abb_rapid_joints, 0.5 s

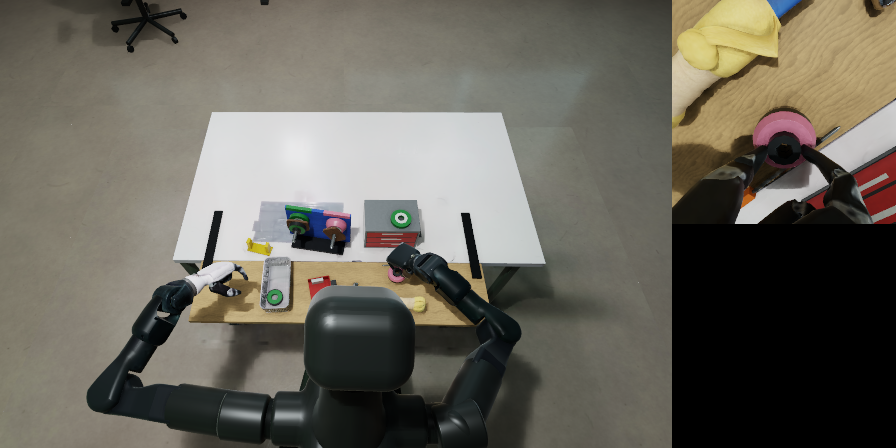R joints -52 -40 46 3 -38 -1 44, 490 -150 52, 7 -9 -99, 67 74 -2, 29, tips 8 90 174, 9 139 188, -5 90 119, -23 94 124, -42 95 121. L joints -18 76 -9 -18 -11 12 -35, 368 326 175, -14 -48 -87, 97 -24 -2, 38, tips -14 107 165, -14 168 173, 1 110 113, 22 112 112, 38 116 113. Camera -89 12 1257, 53 4 -85, 4 -100 -1
T_ROB_R: MoveAbsJ [-52.4,-39.9,45.9,3.5,-37.6,-1.2,44.0], vmax, fine, tool0;
T_ROB_R: g_MoveTo 28.7;
T_ROB_R: Set_thumb [7.9,90.2,174.0];
T_ROB_R: Set_index [8.8,138.8,188.0];
T_ROB_R: Set_middle [-4.5,90.0,119.5];
T_ROB_R: Set_ring [-23.4,94.1,124.4];
T_ROB_R: Set_little [-42.0,95.4,121.2];
T_ROB_L: MoveAbsJ [-18.0,76.2,-9.0,-17.6,-11.3,11.7,-35.1], vmax, fine, tool0;
T_ROB_L: g_MoveTo 37.8;
T_ROB_L: Set_thumb [-13.9,106.8,165.1];
T_ROB_L: Set_index [-13.8,168.5,173.0];
T_ROB_L: Set_middle [1.0,109.8,112.6];
T_ROB_L: Set_ring [21.6,111.8,112.4];
T_ROB_L: Set_little [37.8,115.5,112.8];

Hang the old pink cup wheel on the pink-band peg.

T_ROB_R: MoveAbsJ [-53.9,-35.6,53.1,-11.3,-59.5,7.6,45.4], vmax, fine, tool0;
T_ROB_R: g_MoveTo 0.0;
T_ROB_R: Set_thumb [7.9,90.1,174.0];
T_ROB_R: Set_little [-41.9,95.4,121.0];
T_ROB_L: g_MoveTo 42.4;
T_ROB_L: Set_thumb [-13.9,107.3,165.0];
T_ROB_L: Set_index [-13.8,167.8,173.0];
T_ROB_L: Set_little [37.8,115.5,112.7];
